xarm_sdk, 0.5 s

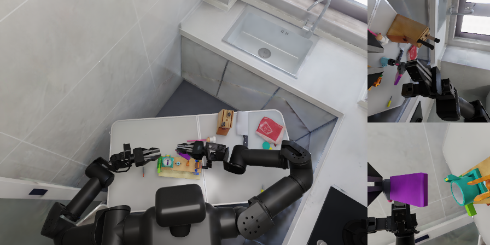R 338 -18 317, 26 93 -25, -89 33 31, 6. L 323 101 303, 17 -97 -19, -96 -21 20, 20. Camera 76 -20 1373, 35 -2 -93, -8 -100 0
right.set_servo_cartesian([338.1, -17.8, 317.3, 128.6, 66.6, -159.3])
right.set_gripper_position(47)
left.set_servo_cartesian([323.0, 100.7, 303.0, 133.6, -73.8, -32.2])
left.set_gripper_position(162)

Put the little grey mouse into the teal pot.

right.set_servo_cartesian([337.4, -4.9, 323.4, 116.3, 70.1, -162.0])
right.set_gripper_position(0)
left.set_servo_cartesian([338.5, 92.9, 313.2, 127.1, -71.2, -36.0])
left.set_gripper_position(166)
